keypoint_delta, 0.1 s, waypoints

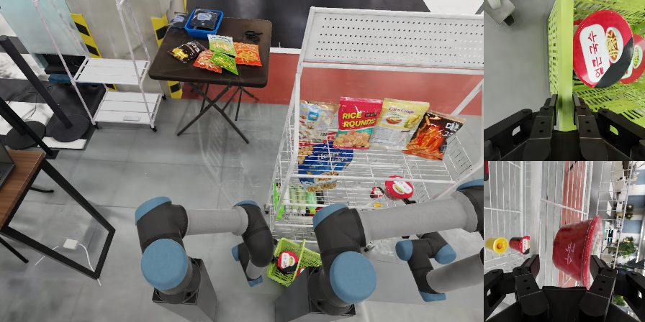R 788 1158 538, -4 42 91, -3 -91 42, 61. L 209 1661 409, 34 93 -17, 83 -38 -41, 17. Camera 1849, 2 83 56, 100 -2 0

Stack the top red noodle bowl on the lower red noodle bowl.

R502497509502474508506563473 L500500500485507506513495493
